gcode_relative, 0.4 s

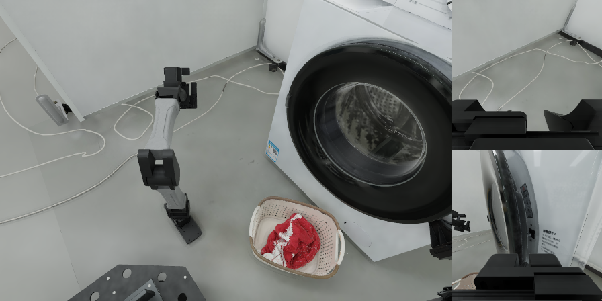R 453 -252 421, 60 80 0, 80 -60 0, 0. L 241 568 262, 46 60 -66, 80 -61 1, 74. Camera -42 -112 963, 34 46 -82, 81 -59 0

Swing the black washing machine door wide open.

T1 G91 G1 X-38.9 Y2.7 Z-0.1 A4.9 B6.8 C-0.6 S0.0
T2 G91 G1 X-36.0 Y39.8 Z0.4 A-0.6 B0.7 C7.2 S74.0
